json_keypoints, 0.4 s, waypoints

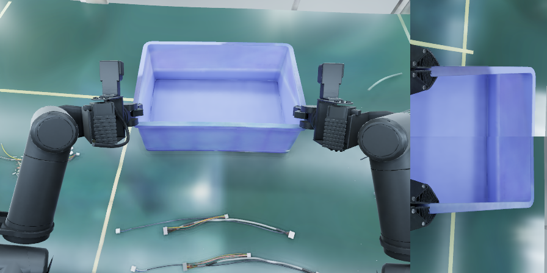R 621 -257 168, 65 3 -76, 4 -100 -1, 5. L 603 221 169, 66 0 -75, 3 -100 3, 4. Camera 164 -3 834, 47 3 -88, 5 -100 0
{"right": {"points": [542.7, -261.2, 259.0, 620.7, -244.8, 168.5, 621.7, -269.7, 168.2]}, "left": {"points": [523.9, 221.0, 259.5, 603.3, 208.9, 169.5, 602.5, 233.2, 168.9]}}

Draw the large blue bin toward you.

{"right": {"points": [499.2, -233.9, 263.5, 578.9, -218.9, 174.5, 579.7, -238.9, 174.1]}, "left": {"points": [481.3, 248.0, 263.2, 561.8, 238.5, 174.2, 561.1, 258.5, 173.7]}}
